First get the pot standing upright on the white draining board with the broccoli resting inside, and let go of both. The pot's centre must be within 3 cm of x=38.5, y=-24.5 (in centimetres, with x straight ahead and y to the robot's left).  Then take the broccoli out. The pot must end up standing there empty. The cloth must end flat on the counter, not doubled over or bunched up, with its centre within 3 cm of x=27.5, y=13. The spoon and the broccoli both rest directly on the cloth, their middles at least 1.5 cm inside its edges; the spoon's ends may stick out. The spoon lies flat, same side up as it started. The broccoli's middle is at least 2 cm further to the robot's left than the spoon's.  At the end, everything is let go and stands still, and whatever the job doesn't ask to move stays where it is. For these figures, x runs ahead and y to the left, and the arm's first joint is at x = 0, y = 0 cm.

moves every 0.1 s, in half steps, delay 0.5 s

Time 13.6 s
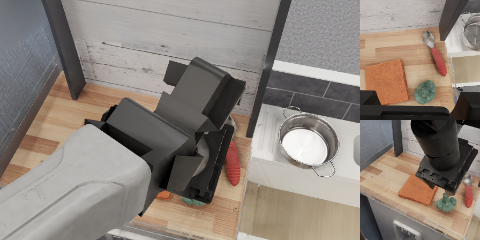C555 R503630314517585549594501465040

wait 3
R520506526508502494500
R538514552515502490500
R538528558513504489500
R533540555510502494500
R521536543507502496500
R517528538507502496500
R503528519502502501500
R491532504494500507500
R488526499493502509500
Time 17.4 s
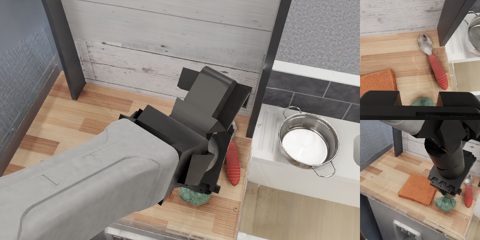C555 R507640320519585549593500463012

R629468490498474506490
R636482494498476506490
R639478522503488505490
R643470546504502501490
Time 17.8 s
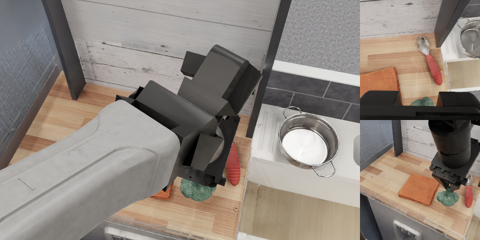C555 R512626318519585549594500465012

R619474597505512497490
R594482632505520495490
R568516639510516492490
R560544635514512485490
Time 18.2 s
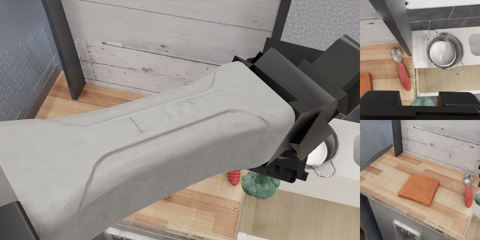C555 R533624316514587547595502468012

R558558591515508481490
R564556563518504478490
R533552517507504491490
R499556489494502507490
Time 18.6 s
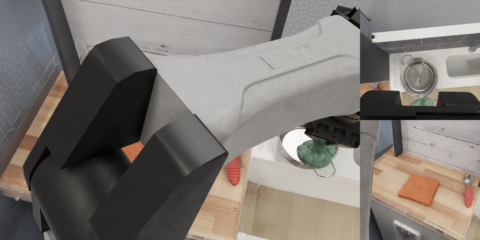C555 R552623334517586549594501465012

R494542484492502508490
R497530487495502505490
R503520490495502503490
R504516493
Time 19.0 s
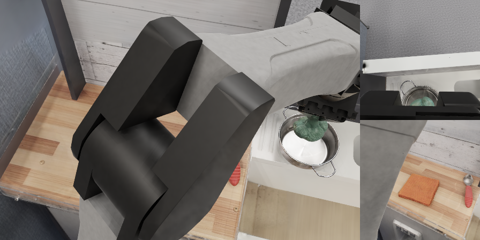C555 R555633344520583552594499466012

R508512494
R508512494
R508512494
R507508496
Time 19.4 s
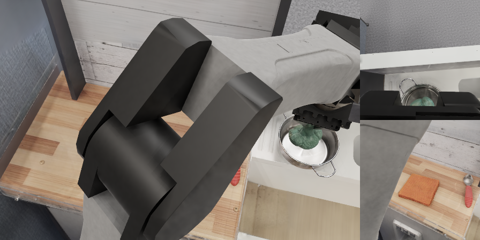C555 R554637343518584551594501466012

R507502498
R504498499
R504496501
R503496503
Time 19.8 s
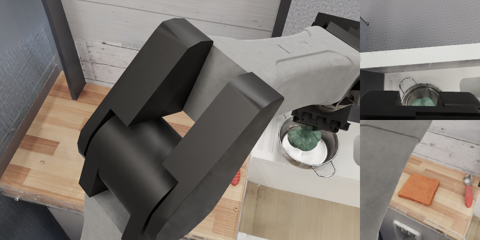C555 R554638343517585550594501465012

R503496503
R503496503
R503496503
R503496503
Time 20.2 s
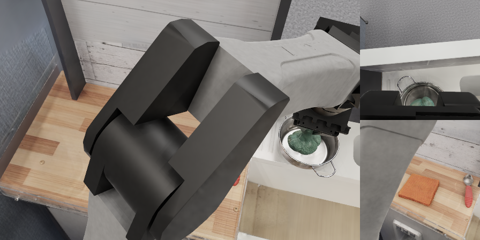C555 R554639342517585549594502465012

R501496502
R501496502
R501496502
R501496502501500498526
R501496502501500498526
R501496502500500500524
R501496502
R501496502
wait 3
R496502499
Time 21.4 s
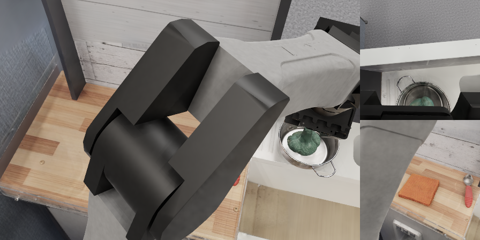C555 R554639342517585549594501465040

R493466488500500500500
R485430477502500499500
R474418435502496499500
R467408393503492497500
R456432367506488493500
R435474358506486493500
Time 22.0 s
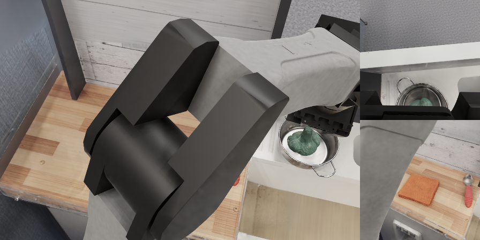C555 R555638343518585550594501465039

R389518405504486499500
R360534459506486502500
R347522512511492497500
R348508541516498494500
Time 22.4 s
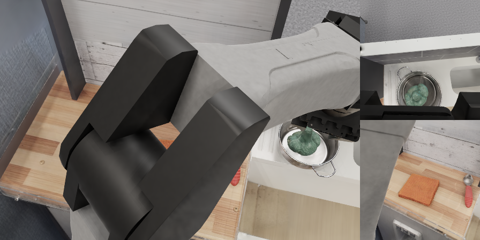C555 R554629333520585549593499464039

R353504545517508492500
R356508539514514494500
R356516535512516495500
R354520533513516497500
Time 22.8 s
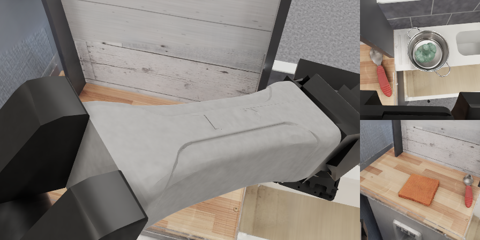C555 R537632315516587547594501466039

R370516537518524495500
R385512541523532492500
R389516526513502497500
R386522506503470503500
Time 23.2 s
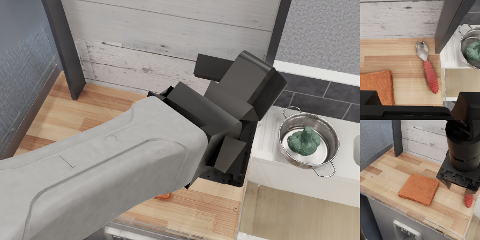C555 R509634321513585551596501473039

R429518495501472504500
R465516490501484502500
R486514490501494502500
R490514491
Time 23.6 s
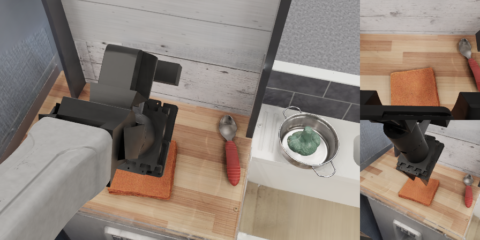C555 R481638327514583554597498476039

R492512492
R492512490
R494508492
R494500500
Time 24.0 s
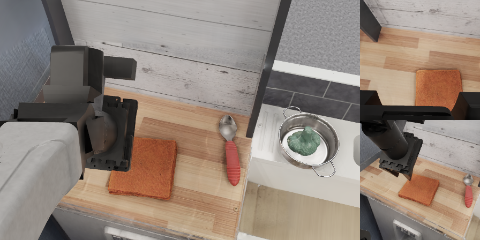C555 R474639328509584554599499486039

R496494507506498502500
R496494507
R497498503
hold
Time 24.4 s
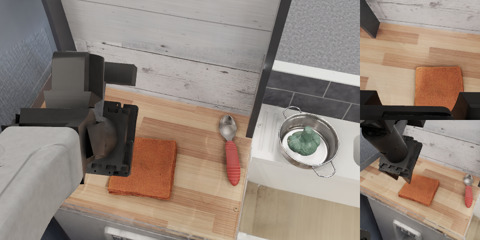C555 R474641326509584553599499486039

hold
hold
hold
R500506516506498500500
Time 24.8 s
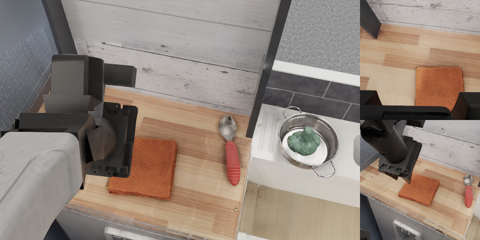C555 R473640326508583555599499487039

R499512533513496499500
R499522533510498501500
R501530527
R501530519
R502526515
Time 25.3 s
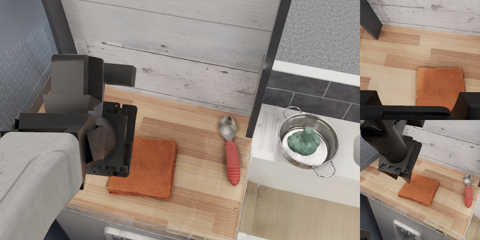C555 R473640327507583555599500487039

R502524501494500498500
R502528486488500499500
R502524484488500499500
R502522484488502499500
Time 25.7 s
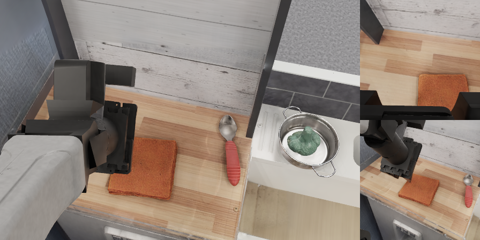C555 R473643330506580559599501488039

R503516488490502499500
R503516488490502499500
R503516488490502499500
R503514488492502500500
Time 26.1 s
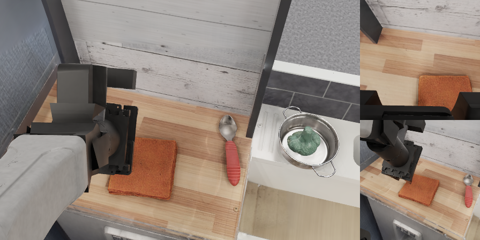C555 R473645331506581559599501489039

R503512490492502500500
R502506492
R502506492
R502502494
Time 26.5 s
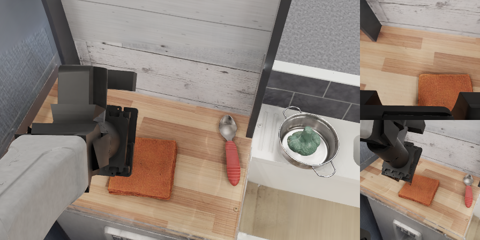C555 R473646330506581558599500489039

hold
hold
hold
R499496502
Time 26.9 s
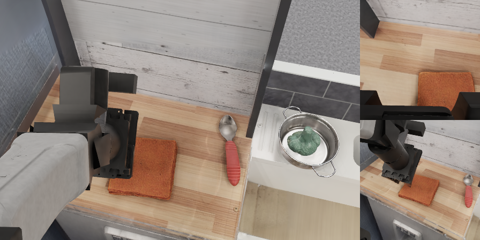C555 R473648329506583556599500489039

R499496504
R499496504
R501496504
R501496504
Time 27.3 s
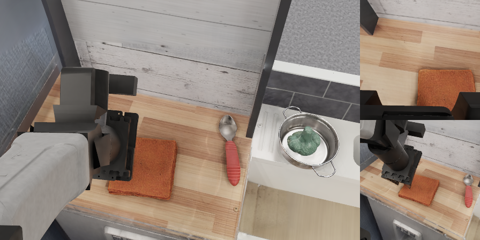C555 R473648329506584554599500489039

R500496506
R498496506502500499461
R499496504502500499461
R501496504502500499476
R501496504502500501493
R501496504502500501493
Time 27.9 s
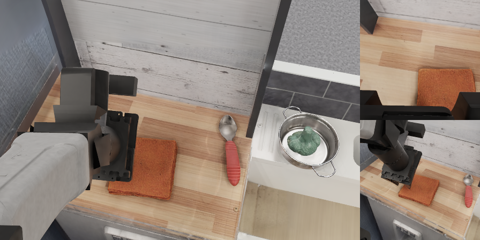C555 R473648328506584554599500489039

R501496504502500501493
R483476508504502499493
R466458511508504500493
R431458518508506500493
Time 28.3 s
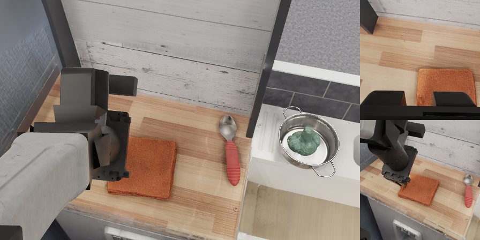C555 R473648328506584554599500489007

R409470523506510502493
R399488528506518502493
R401504535505528504493
R421524518498512499493
R436530505493494496493
R466520503497492497493
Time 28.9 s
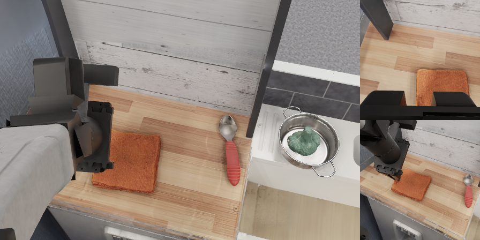C555 R462642332503581558600501493007

R485508508
R497498512
R498496514
R498496514
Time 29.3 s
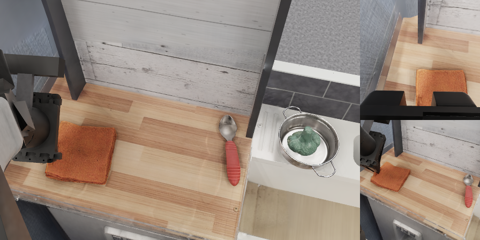C555 R445646333503583555600500494007

R498496514
R499496512
R499496510
R498498506
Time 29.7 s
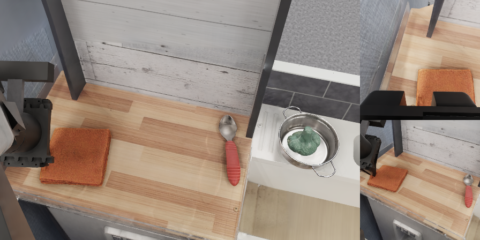C555 R444647333503584553600499496007

hold
hold
hold
hold
R500500500498500499527
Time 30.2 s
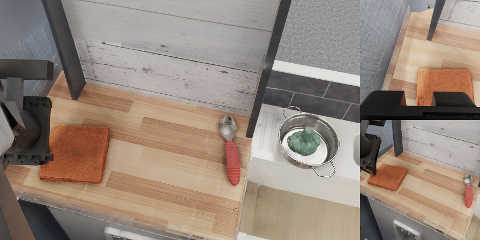C555 R444647334503583555600500495007

R500500500498500499527
R501500498498500499523
R502502494
R502504494
R502504494
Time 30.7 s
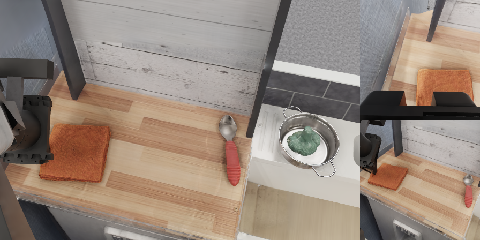C555 R444647335503583556600499495008

R502504494
R506474493500500500500
R511446491
R551436489504494495500
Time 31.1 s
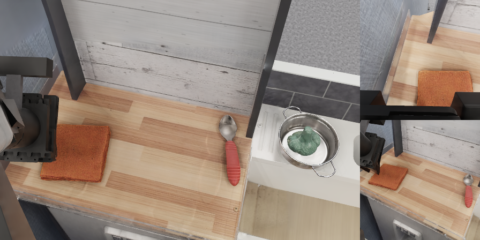C555 R443646335503583556600500495033

R588436489508490492500
R625460491510484486500
R639490486509474482500
R636514479508466479500
R629512490514462481500
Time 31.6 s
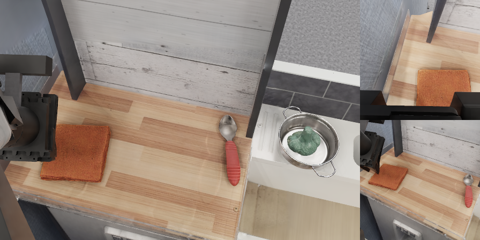C555 R444642335503582557600500495033

R625496505523466484500
R626482516532470482500
R631484515531474484500
R632488511530478483500
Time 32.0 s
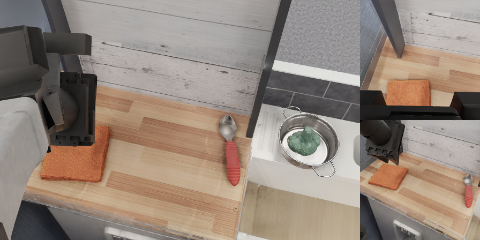C555 R465635336509577563600495492033

R625492514528474483500
R613496519524468482500
R594512497510492494500
R585520478498520506500
